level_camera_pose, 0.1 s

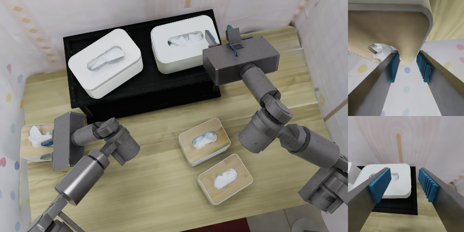R 111 735 428, -27 50 82, 96 6 28, 48. L -368 957 179, -72 69 -6, 7 0 -100, 30. Camera 1063, 0 96 28, 100 0 0
R528684357473550582596506528048 L408739295428569494507500400030

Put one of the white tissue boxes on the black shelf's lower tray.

R528683357472550582596507528047 L419739292427569502497500400000
